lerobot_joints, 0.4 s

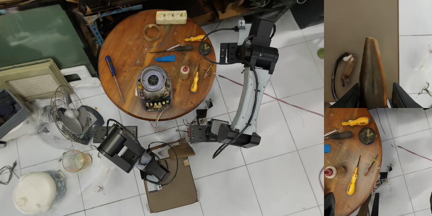R joints -12 77 98 -83 -6 -11, 279 -270 303, 47 2 -88, 2 -100 -1, 98. L joints -128 106 25 9 18 35, -202 58 -85, -42 -3 -91, -23 97 7, 34. Camera -89 2 1104, 19 0 -98, -1 -100 0
{"right_j1.pos": -11.8, "right_j2.pos": 77.0, "right_j3.pos": 97.7, "right_j4.pos": -83.2, "right_j5.pos": -6.4, "right_j6.pos": -11.2, "right_grip.pos": 100, "left_j1.pos": -128.5, "left_j2.pos": 106.1, "left_j3.pos": 25.0, "left_j4.pos": 8.5, "left_j5.pos": 17.8, "left_j6.pos": 34.9, "left_grip.pos": 34}

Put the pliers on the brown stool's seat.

{"right_j1.pos": -11.8, "right_j2.pos": 77.0, "right_j3.pos": 97.7, "right_j4.pos": -83.2, "right_j5.pos": -6.4, "right_j6.pos": -11.2, "right_grip.pos": 100, "left_j1.pos": -140.1, "left_j2.pos": 128.8, "left_j3.pos": 29.2, "left_j4.pos": 33.6, "left_j5.pos": 17.8, "left_j6.pos": 33.8, "left_grip.pos": 16}
